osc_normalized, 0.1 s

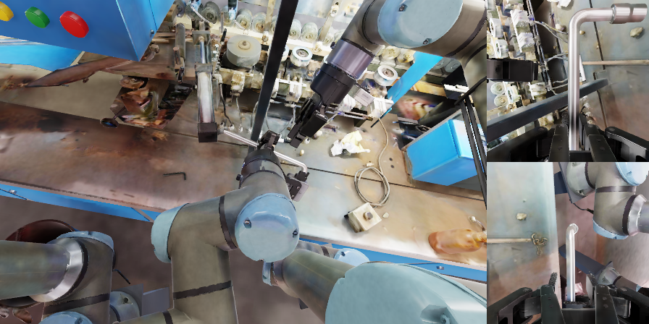R 319 -220 337, -37 43 -82, -79 32 53, 40. L 322 -139 306, 72 -26 -65, -51 43 -74, 15. Camera 70 1 768, 42 -18 -89, -19 -98 10

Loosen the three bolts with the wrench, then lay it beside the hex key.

[-0.005, 0.035, -0.027, -0.033, 0.005, 0.026, 0.08, 0.000, 0.000, 0.000, 0.002, -0.002, 0.004, 0.99]
